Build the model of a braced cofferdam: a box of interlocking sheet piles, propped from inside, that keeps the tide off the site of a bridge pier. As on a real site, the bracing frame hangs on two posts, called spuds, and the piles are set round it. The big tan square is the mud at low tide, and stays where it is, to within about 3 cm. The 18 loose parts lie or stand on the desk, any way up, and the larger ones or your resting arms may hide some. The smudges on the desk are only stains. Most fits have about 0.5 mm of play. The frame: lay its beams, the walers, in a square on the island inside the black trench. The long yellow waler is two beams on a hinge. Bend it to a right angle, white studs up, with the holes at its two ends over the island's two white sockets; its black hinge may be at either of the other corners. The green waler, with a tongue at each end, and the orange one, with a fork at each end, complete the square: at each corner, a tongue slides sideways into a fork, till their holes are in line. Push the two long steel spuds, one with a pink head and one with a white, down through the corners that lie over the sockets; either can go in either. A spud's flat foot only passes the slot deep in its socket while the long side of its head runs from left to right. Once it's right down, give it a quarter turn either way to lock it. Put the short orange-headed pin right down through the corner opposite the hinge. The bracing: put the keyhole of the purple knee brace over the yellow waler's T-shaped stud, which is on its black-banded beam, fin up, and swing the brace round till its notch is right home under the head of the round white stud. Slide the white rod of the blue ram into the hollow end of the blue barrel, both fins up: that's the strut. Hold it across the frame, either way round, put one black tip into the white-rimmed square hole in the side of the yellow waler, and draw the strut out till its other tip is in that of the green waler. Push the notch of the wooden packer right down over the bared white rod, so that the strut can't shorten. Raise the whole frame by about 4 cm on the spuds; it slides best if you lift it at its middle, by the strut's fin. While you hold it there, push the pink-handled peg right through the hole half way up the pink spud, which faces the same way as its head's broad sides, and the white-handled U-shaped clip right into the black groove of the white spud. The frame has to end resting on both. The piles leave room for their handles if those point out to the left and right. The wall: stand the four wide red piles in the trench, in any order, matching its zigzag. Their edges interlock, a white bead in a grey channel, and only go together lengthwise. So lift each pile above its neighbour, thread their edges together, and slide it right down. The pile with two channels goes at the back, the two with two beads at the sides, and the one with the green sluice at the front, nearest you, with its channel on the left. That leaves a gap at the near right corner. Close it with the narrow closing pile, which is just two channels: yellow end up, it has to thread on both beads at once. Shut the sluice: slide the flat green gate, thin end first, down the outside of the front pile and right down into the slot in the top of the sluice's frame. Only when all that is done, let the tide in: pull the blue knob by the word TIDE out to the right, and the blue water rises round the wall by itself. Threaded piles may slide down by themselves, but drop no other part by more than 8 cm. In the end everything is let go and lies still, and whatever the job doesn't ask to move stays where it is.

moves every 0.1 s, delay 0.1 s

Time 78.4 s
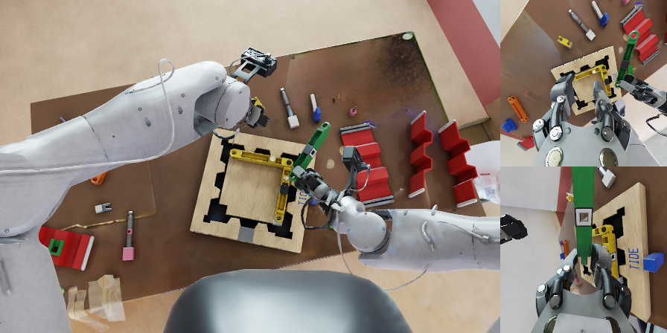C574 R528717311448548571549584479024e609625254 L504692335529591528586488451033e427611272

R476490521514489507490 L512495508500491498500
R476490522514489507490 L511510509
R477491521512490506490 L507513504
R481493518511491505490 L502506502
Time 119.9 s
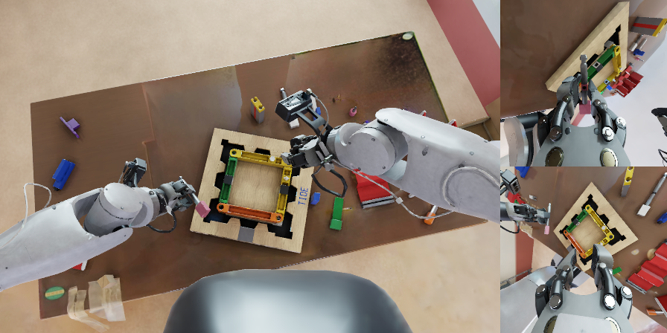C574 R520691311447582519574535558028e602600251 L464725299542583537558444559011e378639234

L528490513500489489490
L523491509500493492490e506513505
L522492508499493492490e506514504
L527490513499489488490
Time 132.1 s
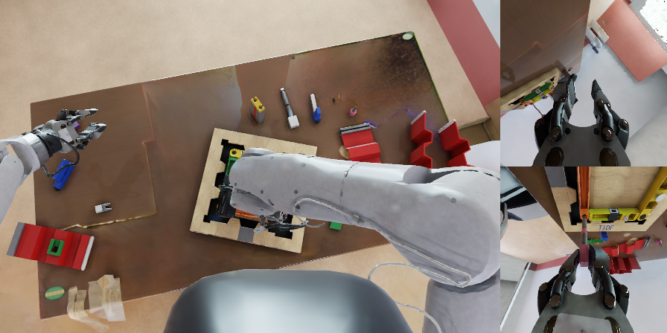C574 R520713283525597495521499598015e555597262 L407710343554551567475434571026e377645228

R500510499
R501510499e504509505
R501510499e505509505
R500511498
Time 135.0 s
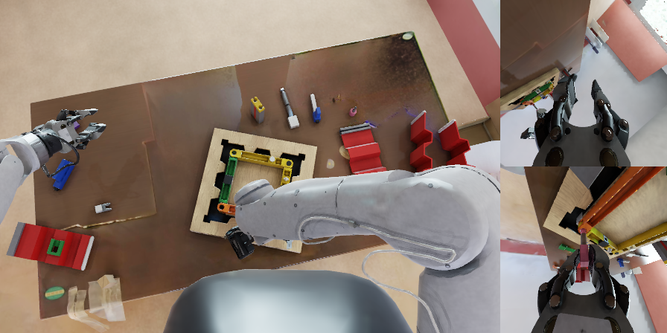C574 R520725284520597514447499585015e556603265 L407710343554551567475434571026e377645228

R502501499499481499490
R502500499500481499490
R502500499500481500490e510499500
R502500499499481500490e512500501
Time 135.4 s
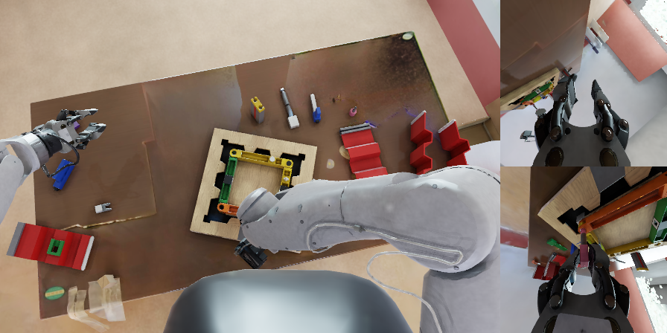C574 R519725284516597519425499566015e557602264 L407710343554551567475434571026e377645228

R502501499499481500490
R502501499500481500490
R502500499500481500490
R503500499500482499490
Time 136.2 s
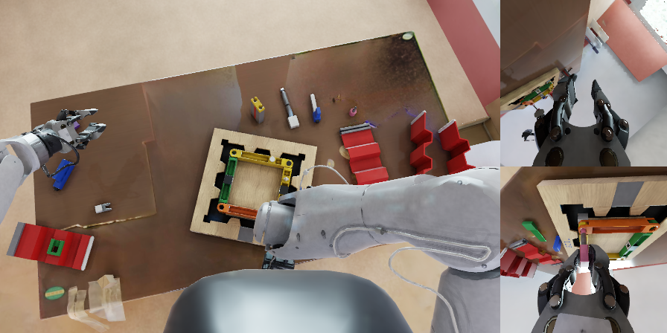C574 R519725284505597524402499521015e563600264 L407710343554551567475434571026e377645228

R503500500
R503501500
R503501500
R503500500
R503500500
R503500500
R503501500
R503501500
R503500500
R503500500
R503500500
R503501500
R503501500500500499514
R502500500500500499512
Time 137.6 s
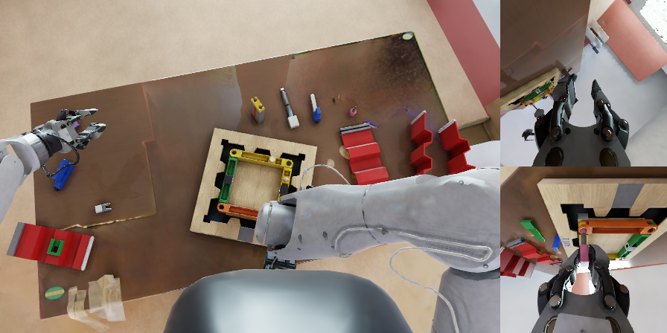C574 R519725284504597525402499519015e563600264 L407710343554551567475434571026e377645228

R502500500500500499510
hold
hold
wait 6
R500486497500500500516
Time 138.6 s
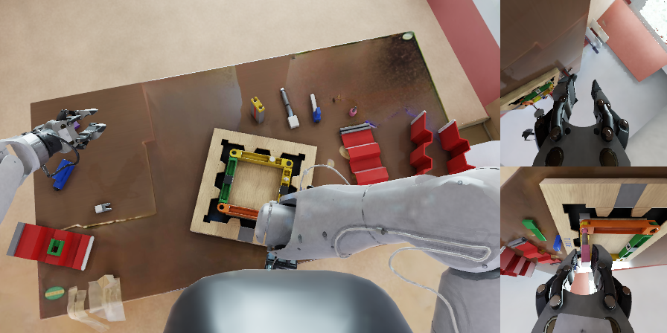C574 R520725284505597524402500519025e563600263 L407710343554551567475434571026e377645228

R499472494500500500516
R500474503500507504510
R503484513500513506500
R506494518500517507500
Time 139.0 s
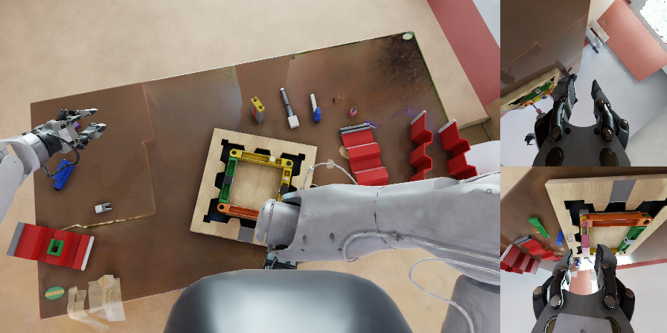C574 R520718284504597523403498525041e566595261 L407710343554551567475434571026e377645228

R506500520501519508500
R506504519500519508500
R506506517499519508500
R506506517499519508500
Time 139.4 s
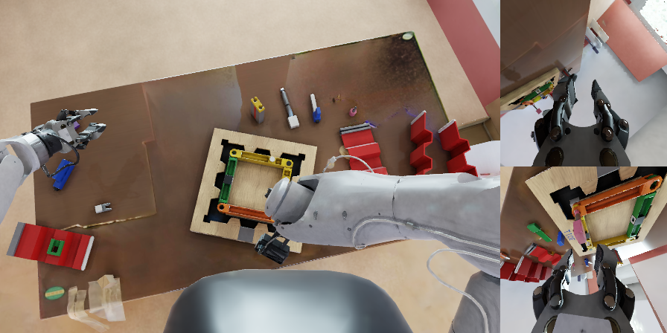C574 R521717291500597523414488549041e572597261 L407710343554551567475434571026e377645228

R506507516500519507500
R506507516500519507500
R506507516499518508500
R507507517499518508500
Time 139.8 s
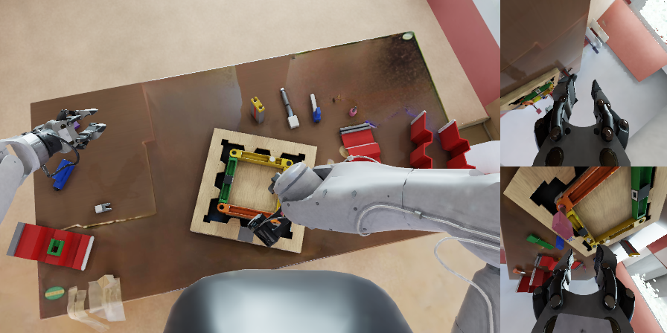C574 R523719298495597523431480570041e576601263 L407710343554551567475434571026e377645228

R507507517500519508500
R506507516500519507500
R506507516499519507500
R505507517499519508500
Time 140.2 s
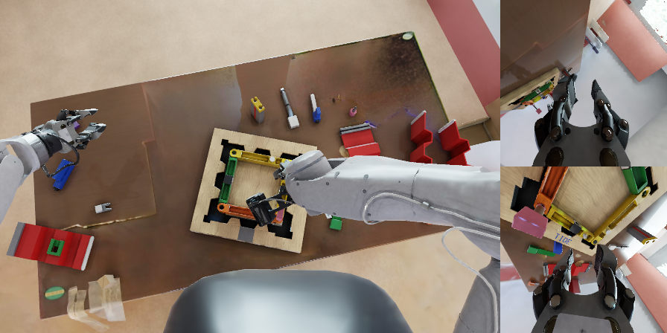C574 R524721305491597525455474585041e580605264 L407710343554551567475434571026e377645228

R506507517500519508500
R507507516500519508500
R506507516499518508500
R506507516499518508500
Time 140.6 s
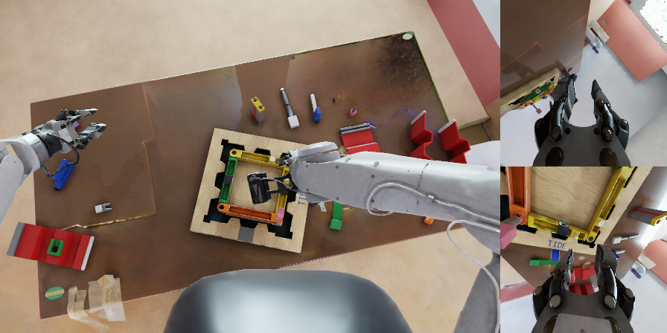C574 R526724312487595527482471594041e584610264 L407710343554551567475434571026e377645228

R506507517500519507500
R506508516500519507500
R506507516500519508500
R506507516499519508500
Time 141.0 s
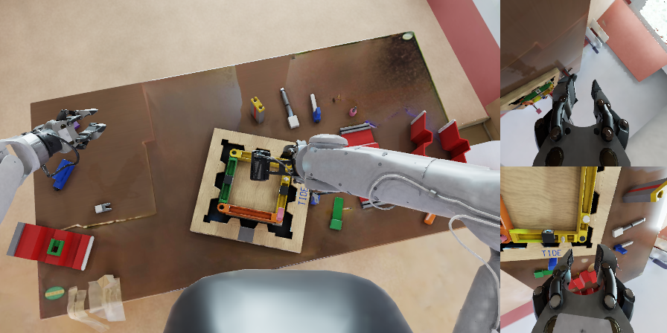C574 R527726319485594531510471595041e587615265 L407710343554551567475434571026e377645228

R507507516499518508500
R506508516500518508500
R506508516500519508500
R505508516499519508500
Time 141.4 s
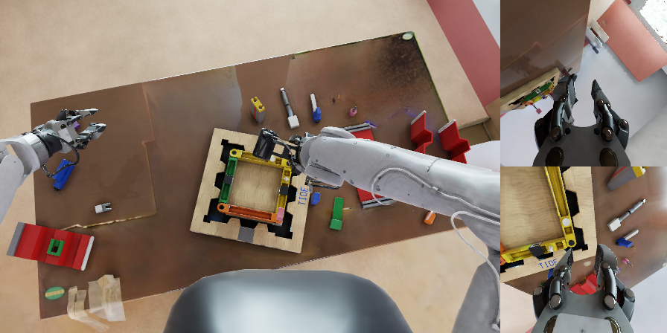C574 R529728325483592534538474589041e589621265 L407710343554551567475434571026e377645228

R506507516499518507500
R506507516500518507500
R506507516500519508500
R506508516500519508500
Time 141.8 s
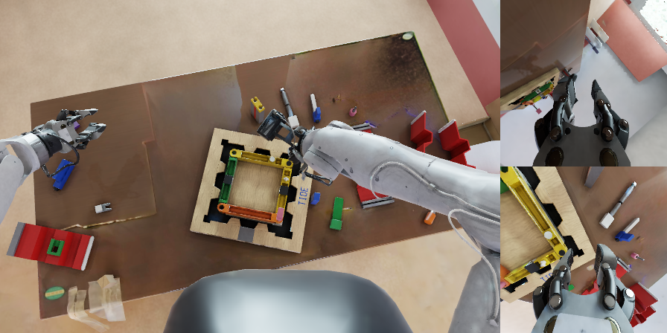C574 R531730332483591538562480576041e590627265 L407710343554551567475434571026e377645228

R506508517500519508500
R506508516500518508500
R506508516499518508500
R506509516499519507500
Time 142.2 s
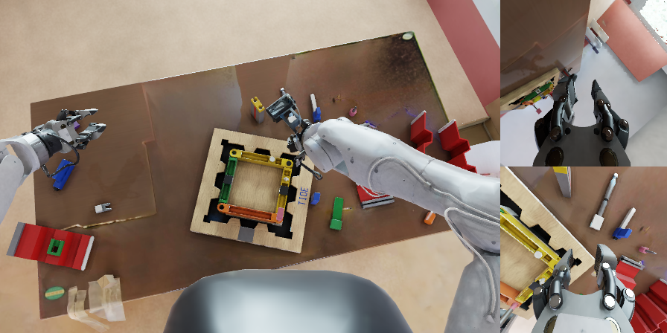C574 R532732338483589542580487559041e590632265 L407710343554551567475434571026e377645228

R505509516500519507500
R502510513500517508500
R502511511500515507500
R502509508500511504500
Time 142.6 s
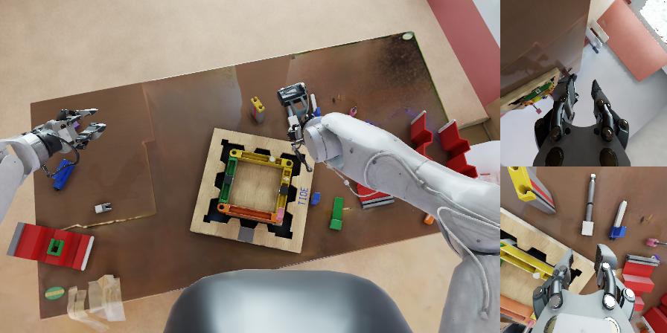C574 R534735346486588546594498533041e588639266 L407710343554551567475434571026e377645228

R499508505500505502500
R498508504
R499508503
R499508503
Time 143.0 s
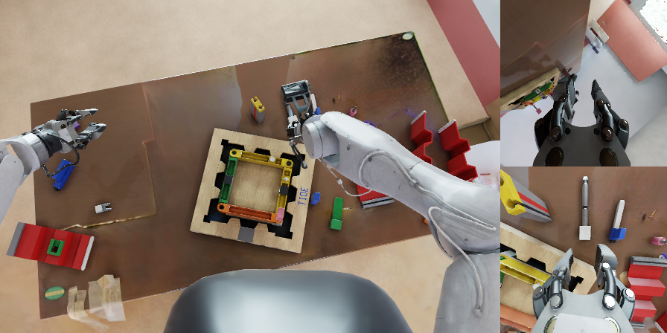C574 R534738348486587547596501527041e586643266 L407710343554551567475434571026e377645228

R500508504
R500508503
R500505501
R500503500
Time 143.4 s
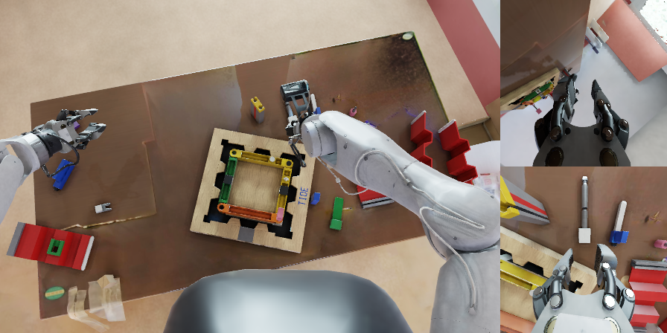C574 R534740350486587547596501527041e584644266 L407710343554551567475434571026e377645228

hold
hold
hold
hold
hold
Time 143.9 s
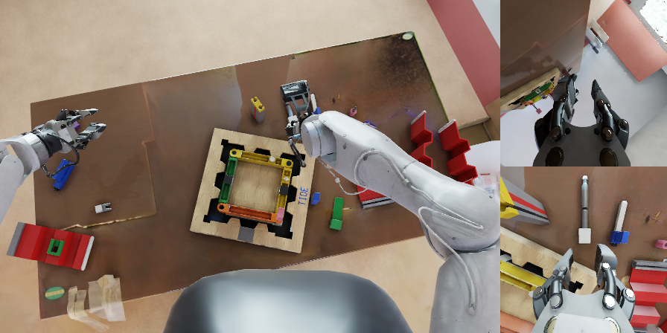C574 R534740350486587547596501527041e584645266 L407710343554551567475434571026e377645228

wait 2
R499507504
R498513508
R499511505
R499510504
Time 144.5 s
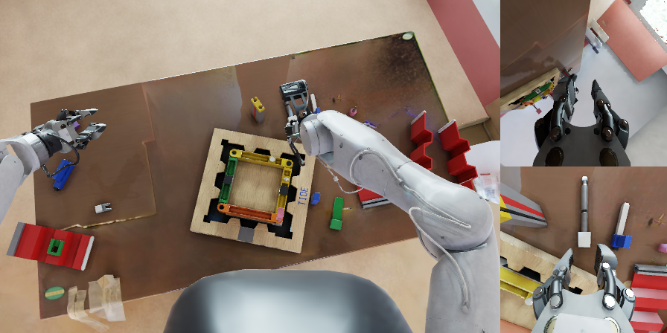C574 R534743351486587547596501527041e581647266 L407710343554551567475434571026e377645228

R499510505
R499511504
R498509503
R499505503
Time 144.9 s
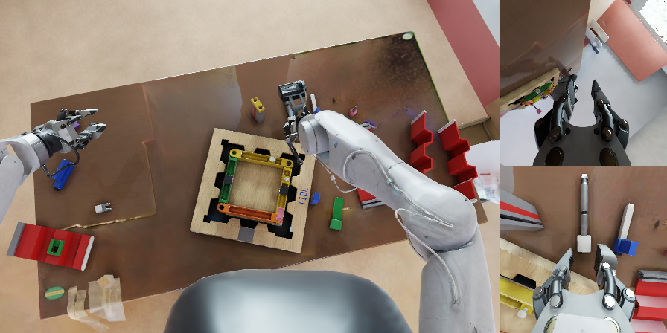C574 R533747353486587547596501527041e577650266 L407710343554551567475434571026e377645228

R499505503
R499506503
R499507502
R499506501
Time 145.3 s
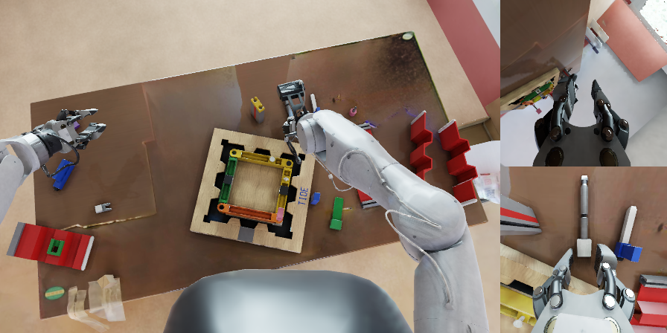C574 R533749355486587547596501527041e575652266 L407710343554551567475434571026e377645228

R500504500
R500502500
hold
hold
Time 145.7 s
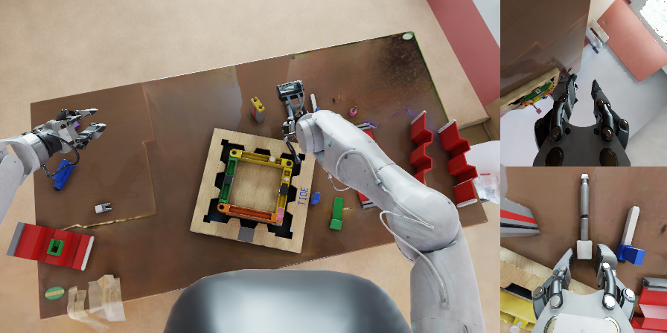C574 R533750355486587547596501527041e573653266 L407710343554551567475434571026e377645228

hold
hold
R500500499499501500460
R500500499500501500460
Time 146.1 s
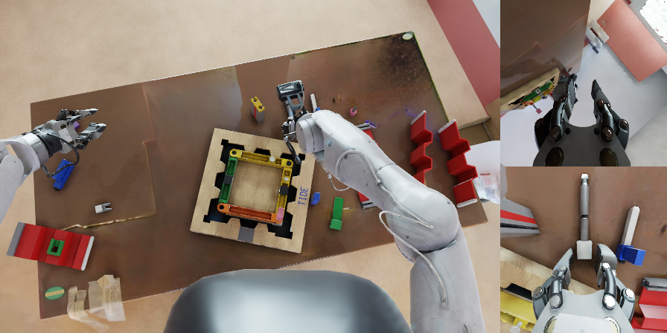C574 R533750355487587547596500526034e573653266 L407710343554551567475434571026e377645228

R499500499500500500472
R499500499500500500474
R500500500500500500474
R500500500500500500474
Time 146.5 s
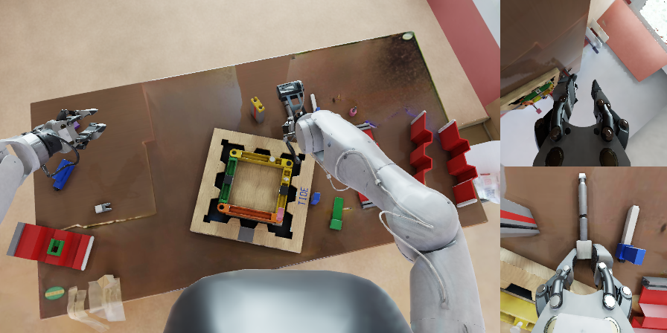C574 R533750355487587547597500526027e573653266 L407710343554551567475434571026e377645228

R500487500
R500474500
R507469491
R515473482
R517481479
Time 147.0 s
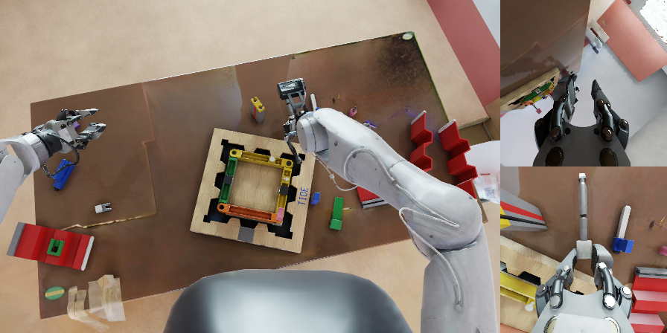C574 R533744353488587547597500526027e578648267 L407710343554551567475434571026e377645228

R519488477
R521493474
R523496469
R523496470
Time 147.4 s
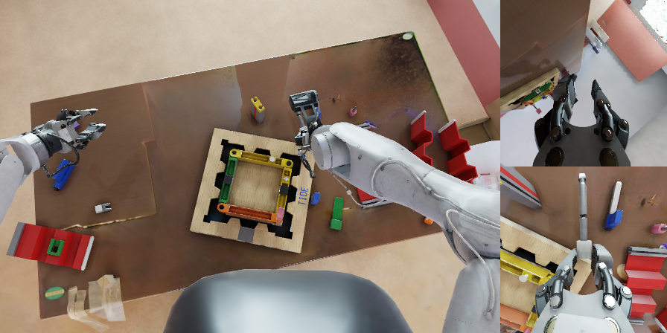C574 R540740343487587547596500526027e592642263 L407710343554551567475434571026e377645228

R522495470
R522496470
R522496470
R522497470
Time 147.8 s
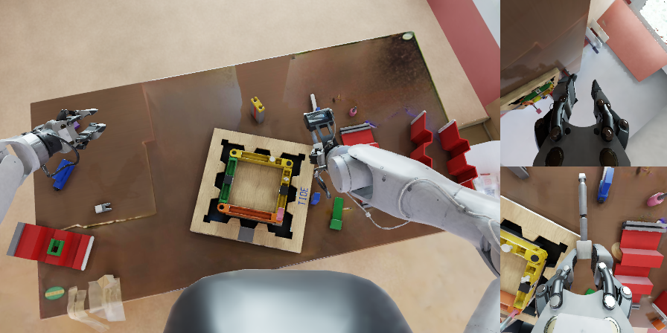C574 R549739328487587547596500526027e606639256 L407710343554551567475434571026e377645228

R521497471
R514497482
R511500486
R511502486
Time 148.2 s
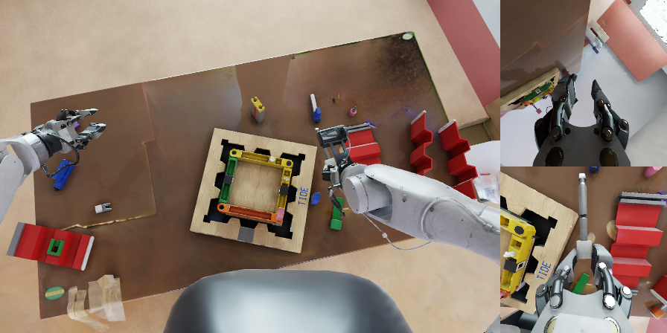C574 R556739319487588547596500526027e614638249 L407710343554551567475434571026e377645228

R512504484
R510503487
R508503490
R505501494
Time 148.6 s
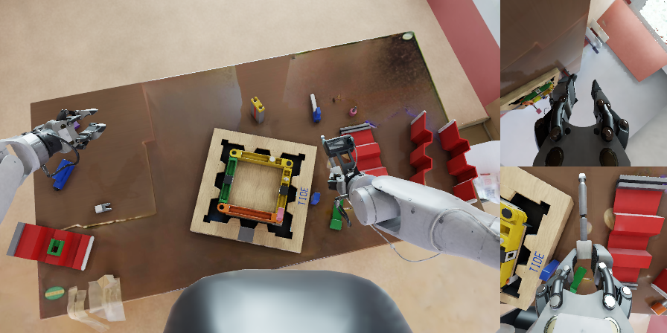C574 R560741313487587547596500526027e617638245 L407710343554551567475434571026e377645228

R502503498
R500505500
R500507500
R500507501
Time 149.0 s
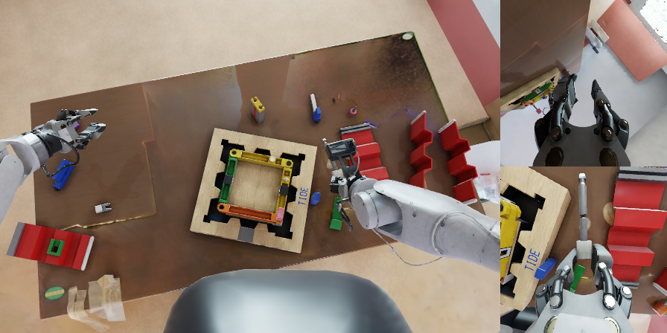C574 R561743312487587547597500526027e618638244 L407710343554551567475434571026e377645228

R500507501
R500506501
R499503500
R499500501
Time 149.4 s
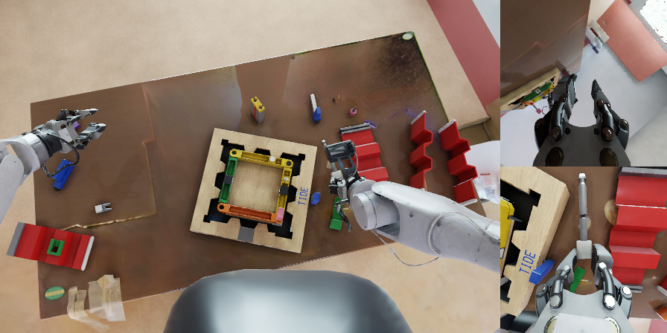C574 R561745312487587547597500526027e617640245 L407710343554551567475434571026e377645228

hold
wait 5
R500503501
R500506502502501500490
R500508500
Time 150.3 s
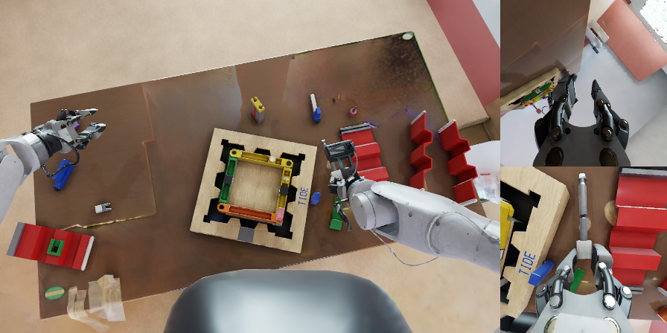C574 R561746313487587548597500526027e617640245 L407710343554551567475434571026e377645228

R500509499501502500490
R500506500
R499506499
R500507499
